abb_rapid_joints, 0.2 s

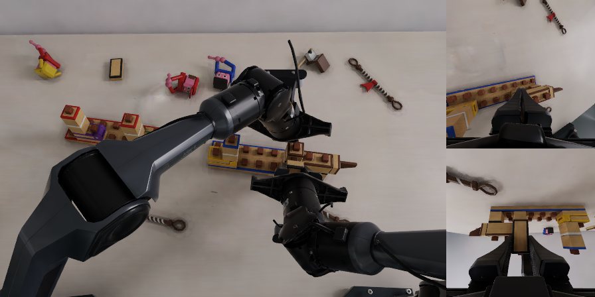R joints 56 93 -34 -75 50 -47, 262 -135 98, 76 -12 -64, 16 99 1, 31. L joints -51 132 -112 -9 52 -29, 337 -139 110, 20 -38 -90, -33 -90 30, 0. Camera -4 8 698, 47 -1 -88, -2 -100 0
T_ROB_R: MoveAbsJ [56.1,93.0,-33.6,-75.3,49.9,-46.9], vmax, fine, tool0;
T_ROB_R: g_MoveTo 30.9;
T_ROB_L: MoveAbsJ [-51.2,131.5,-112.3,-9.4,51.5,-29.2], vmax, fine, tool0;
T_ROB_L: g_MoveTo 0.0;

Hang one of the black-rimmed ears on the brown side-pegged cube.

T_ROB_R: MoveAbsJ [56.0,92.5,-33.4,-74.7,49.4,-47.8], vmax, fine, tool0;
T_ROB_R: g_MoveTo 0.0;
T_ROB_L: MoveAbsJ [-51.3,131.6,-112.4,-9.4,52.3,-28.9], vmax, fine, tool0;
